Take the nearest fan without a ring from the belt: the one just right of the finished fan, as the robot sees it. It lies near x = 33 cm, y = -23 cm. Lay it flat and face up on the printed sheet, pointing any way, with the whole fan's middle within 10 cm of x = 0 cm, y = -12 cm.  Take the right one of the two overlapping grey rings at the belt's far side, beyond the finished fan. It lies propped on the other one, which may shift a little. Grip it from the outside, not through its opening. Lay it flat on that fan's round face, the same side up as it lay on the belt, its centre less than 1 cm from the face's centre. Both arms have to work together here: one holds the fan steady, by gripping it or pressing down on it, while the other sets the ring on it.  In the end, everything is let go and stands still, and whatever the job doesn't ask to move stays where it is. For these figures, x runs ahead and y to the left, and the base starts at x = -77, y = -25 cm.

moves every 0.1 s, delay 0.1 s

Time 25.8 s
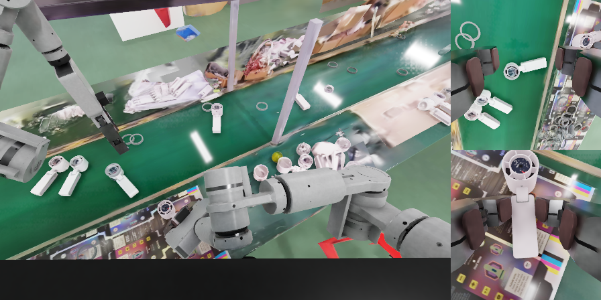C555 R457694308459585534565501576037e576613303 L407651364510599493553489416102e369592314 E500555

L501541539506515503500e508508500
L496541538506516504500e509508500
L492539536506517505500e509508500
L489537534506516507500e508507500
L487534532506516507500e507506500
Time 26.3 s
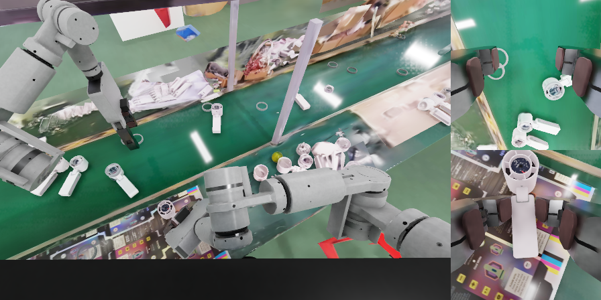C555 R457694308459585534565501576037e576613303 L405673386502600503525503403102e373595314 E500555

L487530528505515507500e507506500
L487525523504513507500e507504500
L489519519503511506500e506503501
L492513513501508504500e505501501
L495507507500505502500e503500501
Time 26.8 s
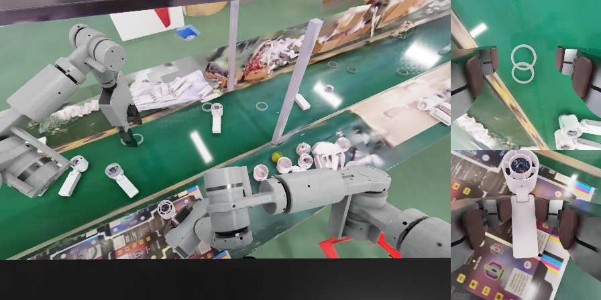C555 R457694308459585534565501576037e576613303 L399686399492599512499512401102e376598314 E500555

L499502502e501501500
hold
hold
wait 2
L497504502
L495507504498500500500
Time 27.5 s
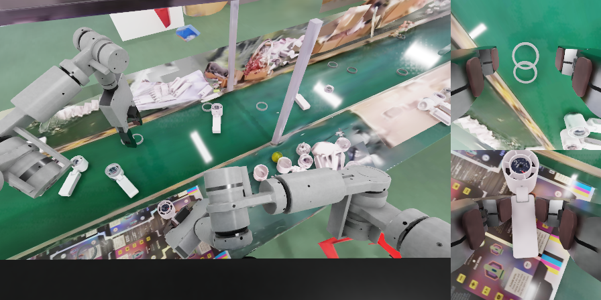C555 R457694308459585534565501576037e576613303 L398688400491599512495512401102e378598315 E500555

L494507504497500500500
L496506504498500500500
L496506503498501500500
L496505502
L497503503499500500500
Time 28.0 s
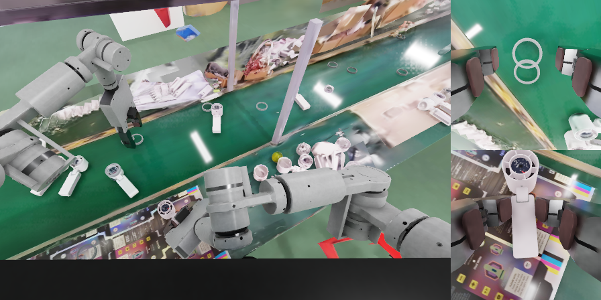C555 R457694308459585534565501576037e576613303 L395692402491599508494508400102e380595317 E500555

L499504501498500500500
L500504500
L500504500499500499500
L500505500498500499500
L500503500
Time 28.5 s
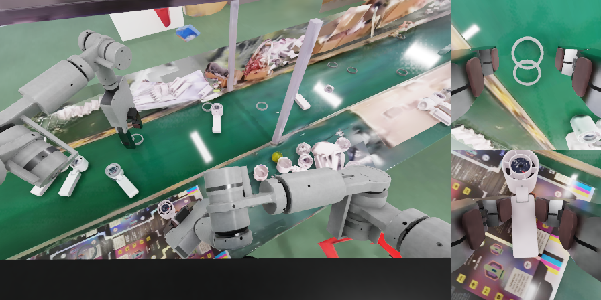C555 R457694308459585534565501576037e576613303 L394695402491599505494505400102e382592318 E500555

L500502500
L500503500499500500500
L500503500e509495503
L501502501
L501502500
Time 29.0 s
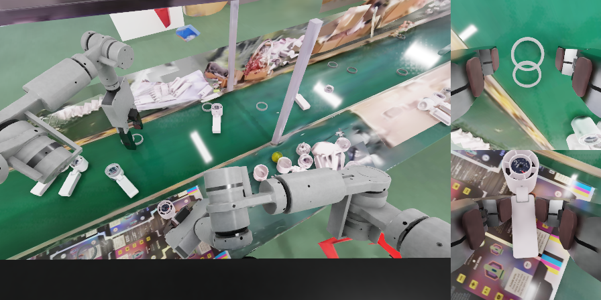C555 R457694308459585534565501576037e576613303 L394696402492600504494503400102e385591319 E500555

L500502500499500500500
L500502500e507493503
L500501499
L500502500499500500500
L500502500e508494503
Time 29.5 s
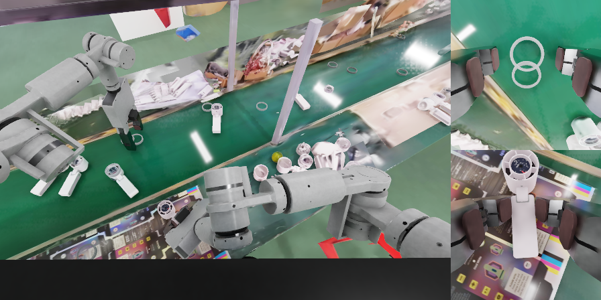C555 R457694308459585534565501576037e576613303 L394698402491600502494502400102e387589320 E500555

L500501500
L501502500499500499500
L500502500
L499501500
hold
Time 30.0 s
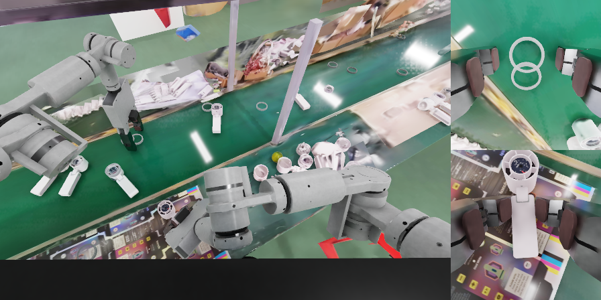C555 R457694308459585534565501576037e576613303 L394699402492600501494501400102e389587321 E500555

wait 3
L501501500
L502502500
L502501500
L501501500
L500502500
L500502500e505498501
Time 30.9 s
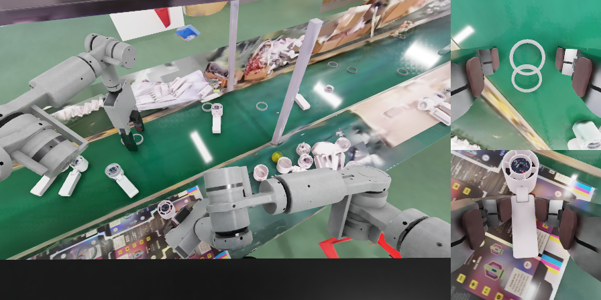C555 R457694308459585534565501576037e576613303 L395700402492600501494501400102e390587321 E500555

L500502500e505498501
L501502500e505497501
L500502500
L500500500
L500500500
